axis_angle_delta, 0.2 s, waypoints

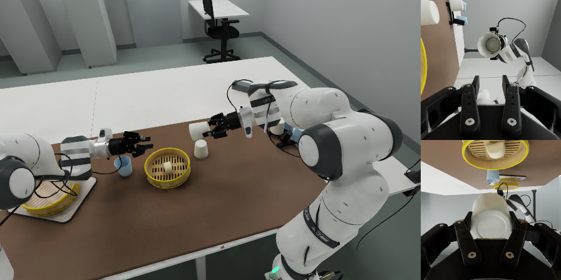R 534 -203 249, 21 92 -34, -97 23 2, 63. L 546 40 224, -22 -97 10, 2 10 99, 39. Camera -213 -11 897, 71 -21 -68, -28 -96 0

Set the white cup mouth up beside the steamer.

right position: -0.7 8.3 1.1; rotation: 0.94 -0.33 -0.04 10.5; gripper: 2.3
left position: -0.2 0.0 0.1; rotation: -0.71 0.52 -0.48 0.8; gripper: 4.0
